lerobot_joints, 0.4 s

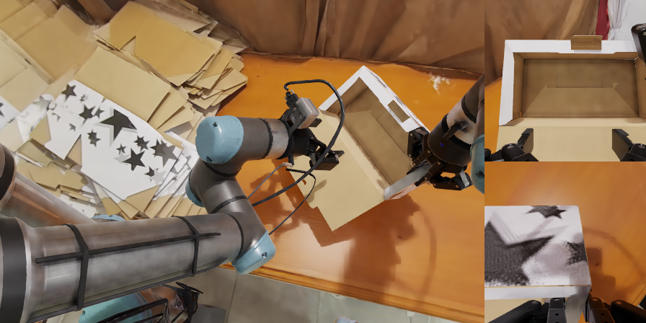R joints 77 -105 121 -105 -89 -139, 386 -230 213, -1 2 -100, -81 -58 0, 21. L joints 41 -87 139 -196 -93 -176, 447 -48 214, 49 -64 -59, -80 -60 -3, 88. Camera 75 13 772, 44 19 -88, 22 -97 -10
{"right_j1.pos": 76.8, "right_j2.pos": -104.9, "right_j3.pos": 120.6, "right_j4.pos": -104.6, "right_j5.pos": -89.1, "right_j6.pos": -138.8, "right_grip.pos": 24, "left_j1.pos": 41.1, "left_j2.pos": -86.6, "left_j3.pos": 138.5, "left_j4.pos": -195.5, "left_j5.pos": -92.6, "left_j6.pos": -176.0, "left_grip.pos": 100}

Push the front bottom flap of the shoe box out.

{"right_j1.pos": 76.8, "right_j2.pos": -104.9, "right_j3.pos": 120.6, "right_j4.pos": -104.6, "right_j5.pos": -89.1, "right_j6.pos": -138.8, "right_grip.pos": 0, "left_j1.pos": 40.6, "left_j2.pos": -89.6, "left_j3.pos": 131.8, "left_j4.pos": -182.5, "left_j5.pos": -92.1, "left_j6.pos": -176.2, "left_grip.pos": 100}
